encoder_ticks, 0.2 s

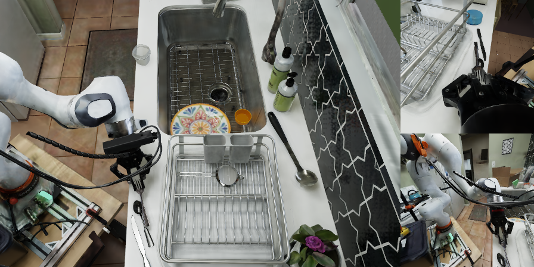R joints -54 -14 9 -151 -58 126 -57, 401 183 47, 57 -46 -69, -61 -79 2, 23. Camera 752 -11 965, -27 43 -86, 84 54 0
1431,1887,2145,326,1385,3484,1401,23

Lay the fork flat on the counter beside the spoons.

1424,1921,2145,333,1351,3502,1442,0
